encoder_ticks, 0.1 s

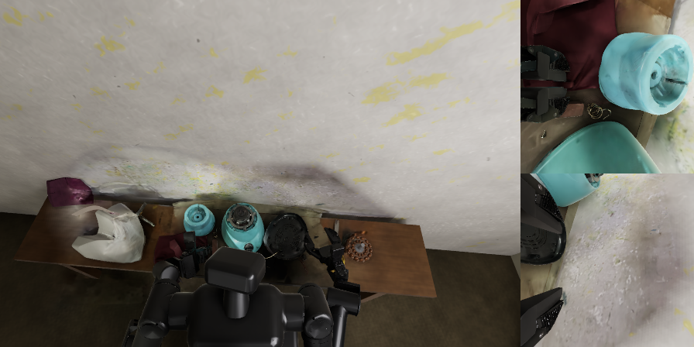R joints 39 -8 -31 -139 -20 23 32, 373 -323 188, 92 28 -26, 28 -96 -1, 82. L joints 23 22 5 -136 73 61 50, 325 203 26, 54 -8 -83, 11 -98 17, 9. Camera -85 -45 1393, 53 -2 -85, 1 -100 2
2495,1959,1696,463,1823,2315,2411,82,2314,2299,2100,500,2877,2742,2613,9

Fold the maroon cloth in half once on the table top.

2495,1959,1696,463,1823,2315,2411,82,2312,2300,2096,502,2876,2746,2619,0
